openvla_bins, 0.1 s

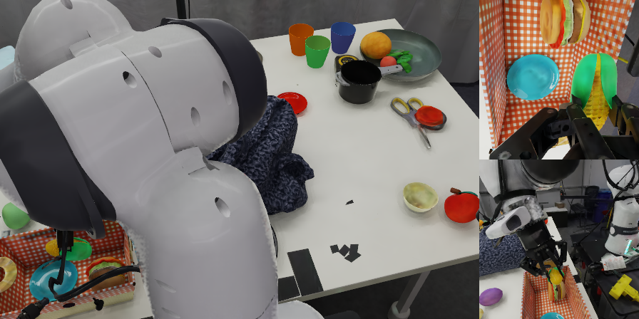R -326 164 923, -11 89 45, 35 46 -82, 31. Camera 965, 0 -66 -75

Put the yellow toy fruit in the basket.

125 129 128 127 127 127 0
